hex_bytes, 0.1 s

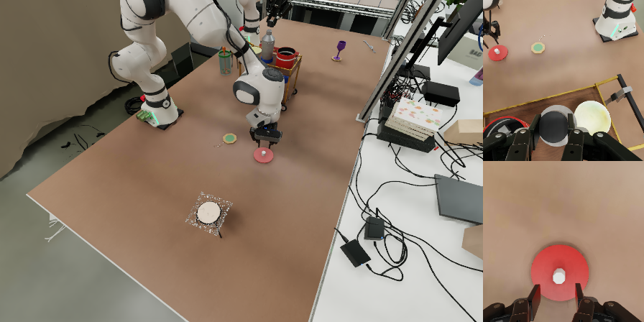R 97 703 615, 1 100 0, -97 0 23, 45. L 139 377 1114, -41 82 -39, -72 -3 69, 34. Camera 780, -1 80 60, 100 1 0

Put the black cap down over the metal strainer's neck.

8008008008008008007FE7ED8048008048A2804FE9
